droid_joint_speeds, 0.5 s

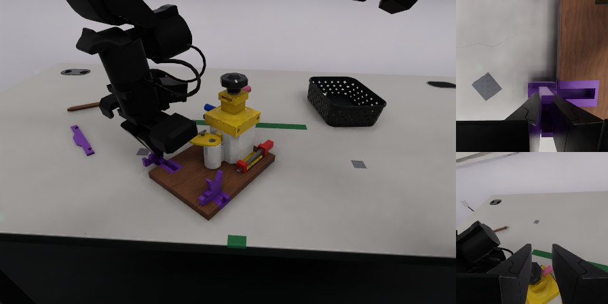R joints 56 61 40 -5 23 29, 241 -73 291, 79 48 -37, 40 -87 -28, 21. L joints -39 102 50 -27 0 0, 243 135 35, 10 -9 -99, -61 -79 0, 8. Camera -110 -2 301, 80 2 -60, 4 -100 2

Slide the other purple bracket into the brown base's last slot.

[0.00, 0.00, 0.00, 0.00, 0.00, 0.00, 0.75, -0.11, 0.02, 0.02, -0.02, -0.03, -0.10, 1.00]
